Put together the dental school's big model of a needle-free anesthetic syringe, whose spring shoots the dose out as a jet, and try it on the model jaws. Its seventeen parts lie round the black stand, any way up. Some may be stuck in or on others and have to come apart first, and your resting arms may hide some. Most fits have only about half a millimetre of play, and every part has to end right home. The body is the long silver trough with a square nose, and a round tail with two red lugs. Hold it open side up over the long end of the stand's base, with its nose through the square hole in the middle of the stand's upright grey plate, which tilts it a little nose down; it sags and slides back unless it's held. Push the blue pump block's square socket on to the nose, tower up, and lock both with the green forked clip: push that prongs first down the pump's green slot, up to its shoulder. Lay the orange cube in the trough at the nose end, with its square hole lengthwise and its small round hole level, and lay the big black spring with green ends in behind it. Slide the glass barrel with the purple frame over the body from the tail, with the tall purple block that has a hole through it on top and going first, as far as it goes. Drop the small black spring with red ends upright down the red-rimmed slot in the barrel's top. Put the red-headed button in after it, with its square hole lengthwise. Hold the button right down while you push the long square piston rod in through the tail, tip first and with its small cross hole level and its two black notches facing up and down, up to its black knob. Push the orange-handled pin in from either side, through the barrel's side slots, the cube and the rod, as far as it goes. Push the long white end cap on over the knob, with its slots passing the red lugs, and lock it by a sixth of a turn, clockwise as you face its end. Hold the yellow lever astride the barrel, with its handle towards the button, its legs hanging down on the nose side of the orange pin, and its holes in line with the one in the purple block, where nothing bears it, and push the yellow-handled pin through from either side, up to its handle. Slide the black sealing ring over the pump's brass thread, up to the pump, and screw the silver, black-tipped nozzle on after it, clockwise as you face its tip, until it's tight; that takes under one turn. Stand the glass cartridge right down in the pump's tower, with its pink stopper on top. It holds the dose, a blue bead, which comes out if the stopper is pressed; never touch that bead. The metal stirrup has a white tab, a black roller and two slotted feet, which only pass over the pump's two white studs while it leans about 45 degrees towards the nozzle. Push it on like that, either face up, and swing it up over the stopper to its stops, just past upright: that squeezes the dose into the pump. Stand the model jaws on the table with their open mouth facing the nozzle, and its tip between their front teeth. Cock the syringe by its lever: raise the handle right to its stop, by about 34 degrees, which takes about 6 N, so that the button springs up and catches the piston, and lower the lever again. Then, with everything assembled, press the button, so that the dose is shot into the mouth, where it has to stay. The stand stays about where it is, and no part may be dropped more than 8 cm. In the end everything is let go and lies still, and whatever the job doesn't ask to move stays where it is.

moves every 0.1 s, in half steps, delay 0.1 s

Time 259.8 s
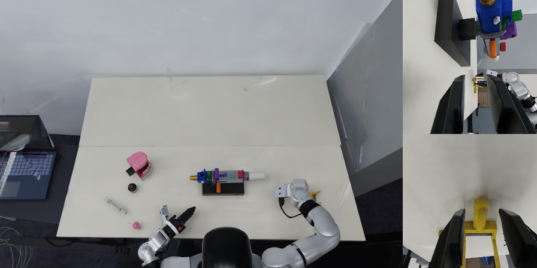C563 R599781320527596503509494599034e592716278 L494765306570512570517401500021e470758235

R504518498
R502512499
R500504500
hold
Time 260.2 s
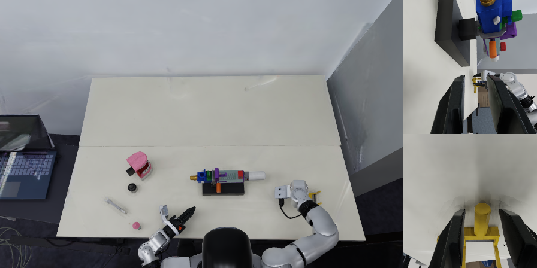C563 R599783320527596503509494599034e592717278 L494765306570512570517401500021e470758235

hold
R499502498498500501466
R499502498498500501466
R497502499498500501480
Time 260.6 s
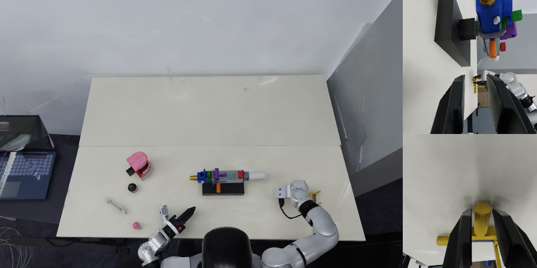C563 R599783320527596503509494599016e592717278 L494765306570512570517401500021e470758235

R497500499498500501485
R497500499501500502485
R498500501501498502485
hold
hold
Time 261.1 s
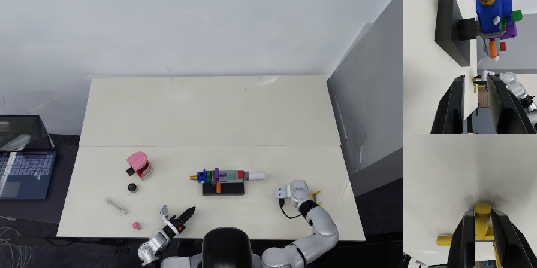C563 R599783320527596503509495599016e592717278 L494765306570512570517401500021e470758235

R500488500
R498478501
R498468501502502499490
R499464503
